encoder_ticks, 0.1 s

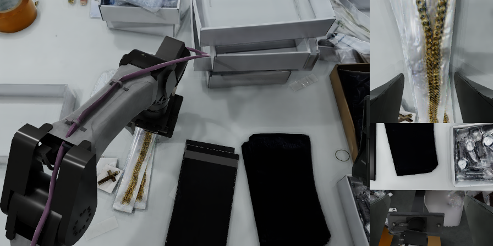R joints -10 86 111 -88 -5 -10, 274 -270 304, 45 1 -89, 3 -100 1, 87. L joints -21 137 115 -60 -12 -9, 441 95 20, 20 14 -97, -17 -97 -18, 59. Camera 108 -15 703, 47 3 -88, 7 -100 0
1932,3027,3306,1044,1993,1929,87,1811,3605,3353,1365,1915,1946,59

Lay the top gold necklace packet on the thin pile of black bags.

1932,3027,3306,1044,1993,1929,87,1813,3603,3337,1373,1919,1948,58
